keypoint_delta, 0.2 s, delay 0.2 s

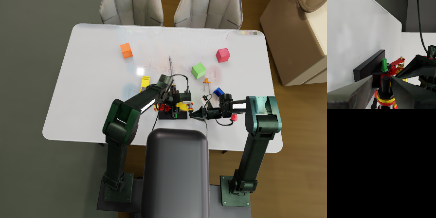R 139 883 280, -95 33 0, -33 -95 1, 29. L 79 863 328, 60 80 0, 0 0 100, 45. Camera 949, -1 94 34, 100 1 0

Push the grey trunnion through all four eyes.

R500498500496493502501501501 L500500500500500455500500545
